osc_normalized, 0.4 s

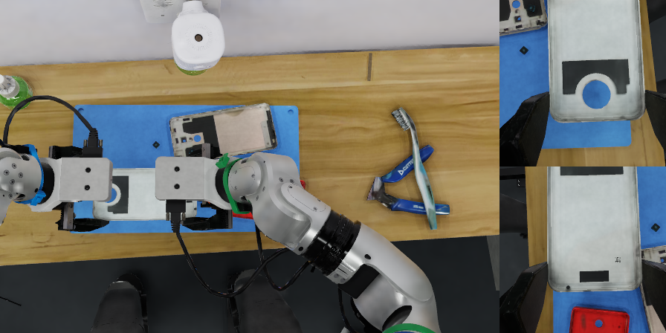R 248 43 76, -2 56 -83, 100 2 -1, 69. L 245 153 76, 0 -55 -83, -100 -1 0, 69. Camera 144 9 864, 18 -6 -98, 1 -100 6

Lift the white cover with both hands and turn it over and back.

[-0.001, 0.003, 0.001, 0.000, 0.000, 0.000, 0.30, -0.002, 0.004, -0.003, 0.000, 0.000, 0.000, 0.30]
